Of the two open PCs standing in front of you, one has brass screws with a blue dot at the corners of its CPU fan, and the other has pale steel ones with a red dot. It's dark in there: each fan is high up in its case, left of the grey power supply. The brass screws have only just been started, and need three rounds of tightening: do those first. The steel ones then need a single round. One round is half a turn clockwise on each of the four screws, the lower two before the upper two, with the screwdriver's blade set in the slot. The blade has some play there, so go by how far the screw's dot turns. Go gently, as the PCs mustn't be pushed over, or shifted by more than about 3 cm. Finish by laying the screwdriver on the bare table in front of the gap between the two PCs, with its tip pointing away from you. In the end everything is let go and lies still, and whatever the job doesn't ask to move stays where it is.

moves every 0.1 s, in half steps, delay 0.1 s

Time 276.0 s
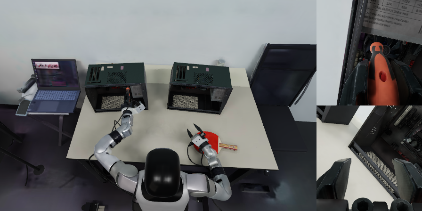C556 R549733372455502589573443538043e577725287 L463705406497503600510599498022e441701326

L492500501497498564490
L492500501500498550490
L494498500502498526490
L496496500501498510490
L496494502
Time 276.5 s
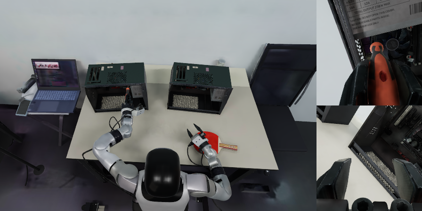C556 R549733372455502589573443538043e577725287 L463706406496503600475597497022e441696327

L496492502
L496492502
L496492502
L496492502
L496494502
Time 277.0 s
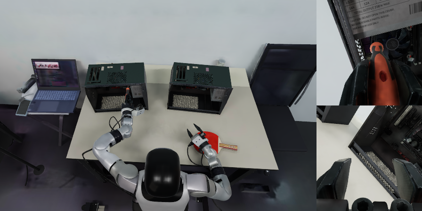C556 R549733372455502589573443538043e577725287 L463705406496503600476597496022e441696327

L498496502
hold
hold
L502496494503500488490
L501496488504500474490
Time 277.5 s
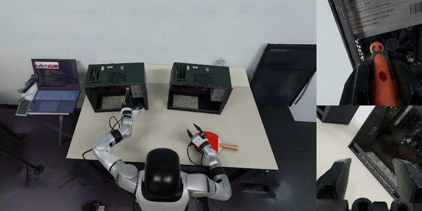C556 R549733372455502589573443538043e577725287 L462706406496503600477597496022e441697327

L501496482503500468490
L501492482504500470490
L497484484509500467490
L493486489511500463490
L489490487514500447490
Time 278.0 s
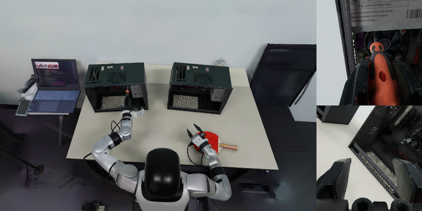C556 R549733372455502589573443538043e577725287 L461708403495504600501600496022e439701324

L489488483517502434490
L488488481518504422490
L490484479522506418490
L488484477521506414490
L488482475521508414490
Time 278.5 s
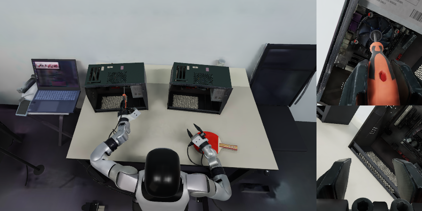C556 R549733372455502589573443538043e577725287 L457712398495498600552585504022e436709317

L488480473521510414490
L488482471521510416490
L485482469521510416490
L485484467521510416490
L486482471520508424490
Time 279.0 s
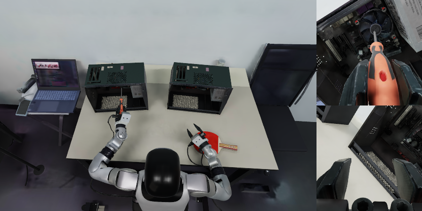C556 R549733372455502589573443538043e577725287 L452714392496490599592538508022e435716308

L488484473517508432490
L492484481514508449490
L495488484511508459490
L499488490508506477490
L502492494503502488490
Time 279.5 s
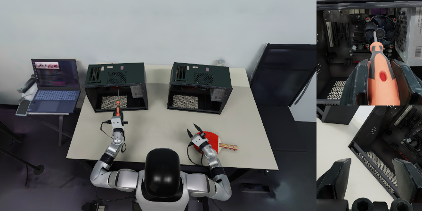C556 R549733372455502589573443538043e577725287 L449713388494484598600503506022e435721302

L504494498
L506496498
L508496497
L508496497
L506496500
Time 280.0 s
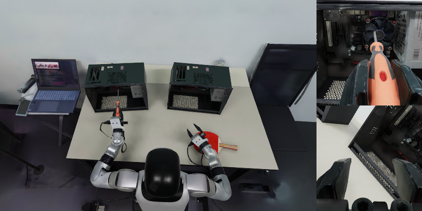C556 R549733372455502589573443538043e577725287 L450712387495483598600501505022e436722302

L502498500
hold
hold
L491498491492510503490
L482498479486518503490
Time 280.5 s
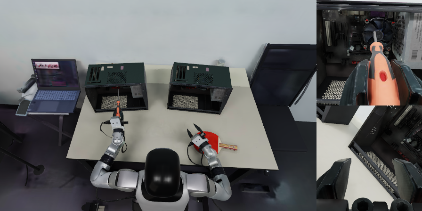C556 R549733372455502589573443538043e577725287 L449712387496485599600501504022e434719300

L467494467474532502490
L463488459470540498490
L489492461466538499490
L521498466466534497490
L567514485474520498490
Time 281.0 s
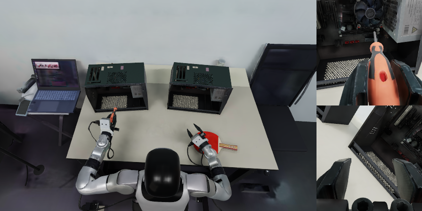C556 R549733372455502589573443538043e577725287 L445714378522511597598502478022e428707293

L594530498480506500490
L611548505482496501490
L610572501474494504490
L610582497472494506490
L608584497473494508490
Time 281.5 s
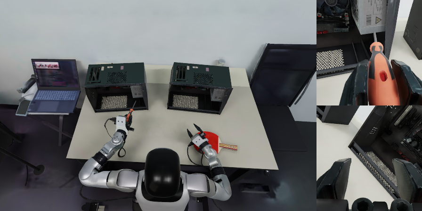C556 R549733372455502589573443538043e577725287 L470719380525521595597497475022e432710304

L608580497475494512490
L606572499477494514490
L600574502479490514490
L595576504481488514490
L569578505487482511490
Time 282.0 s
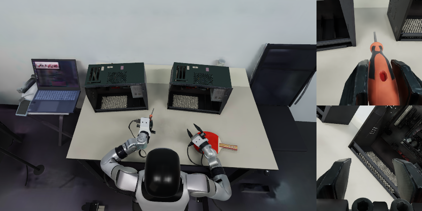C556 R549733372455502589573443538043e577725287 L497733380520537590598496480022e448723319

L544578504493476509490
L520562504498476506490
L512548503502480506490
L502542498504488504490
L501544492502496502490
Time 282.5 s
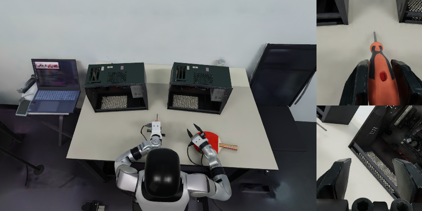C556 R549733372455502589573443538043e577725287 L503746380505542591600500495022e460730320

L505536488
L507530489
L507530489
L507532489
L507532489
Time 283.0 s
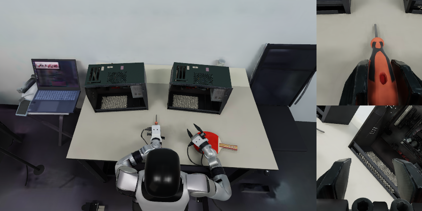C556 R549733372455502589573443538043e577725287 L502752379504541591600500496022e461733317

L507532489
L507522491
L507512493
L509506493
L509506493
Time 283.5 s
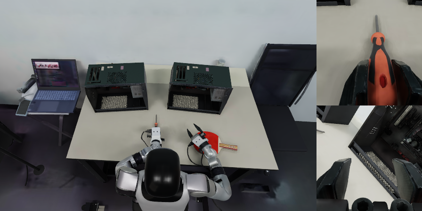C556 R549733372455502589573443538043e577725287 L502756378503541591600500496022e461734316

L507506493
L510506495
L508504495
L506504498
L506502498
hold
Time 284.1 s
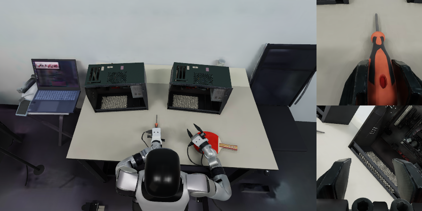C556 R549733372455502589573443538043e577725287 L502756378504541591600501496022e462734316

hold
hold
hold
hold
L498498500502498500524
L498498500502498500524
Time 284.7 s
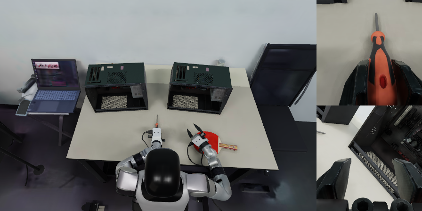C556 R549733372455502589573443538043e577725287 L503757377504541591600501495026e462734315

L498498500502498500519
hold
hold
hold
hold
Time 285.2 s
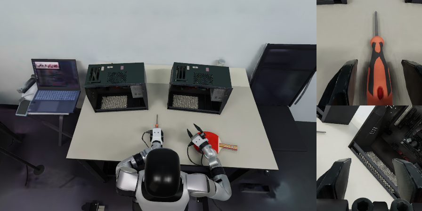C556 R549733372455502589573443538043e577725287 L503756377504540591600500495045e462734316

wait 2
L500480498
L500460496
L500428494498504500500
L494410494498504500500
L473412494500518498500
L453422492502528498500
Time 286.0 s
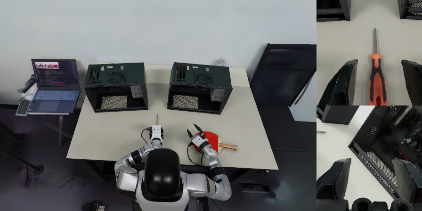C556 R549733372455502589573443538043e577725287 L501742377507540592600501492045e456729317

L437430493506536496500
L443434493506542494500
L447442494506538494500
L456444498505534492500
L470452498505526490500
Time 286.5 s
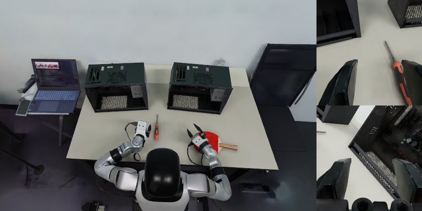C556 R549733372455502589573443538043e577725287 L486732376530537588594502467045e438718312

L474458502505518492500
L486470503504510494500
L490480505
L493488507
L492492505
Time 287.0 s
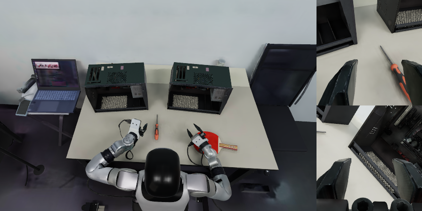C556 R549733372455502589573443538043e577725287 L483727375540535585591499458045e432712308

L490492505
L490492505
L494494504
L496498502
hold
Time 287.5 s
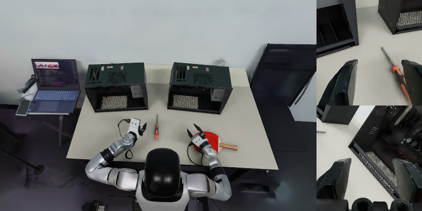C556 R549733372455502589573443538043e577725287 L482726376539534585591499459045e432711308

hold
hold
hold
hold
hold
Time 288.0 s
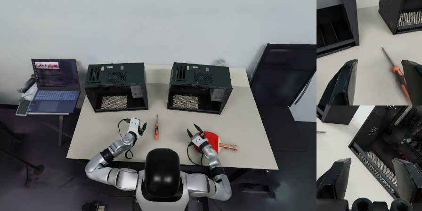C556 R549733372455502589573443538043e577725287 L482726376539534586591499459045e432711308

hold
hold
hold
hold
hold
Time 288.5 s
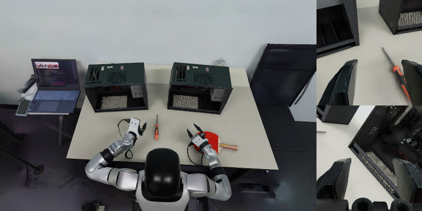C556 R549733372455502589573443538043e577725287 L482726376539534586591499459045e432711308

hold
hold
hold
hold
hold
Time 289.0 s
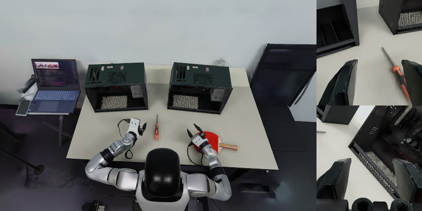C556 R549733372455502589573443538043e577725287 L482726376539534586591499459045e432711308

done
